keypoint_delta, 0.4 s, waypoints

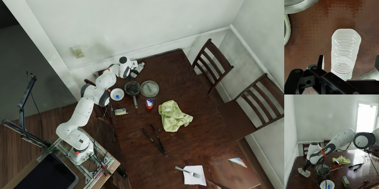R -96 1597 1068, 20 94 28, -82 1 57, 88. Camera 1692, 0 89 45, 100 0 0

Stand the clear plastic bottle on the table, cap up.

R519573524503501503495498507
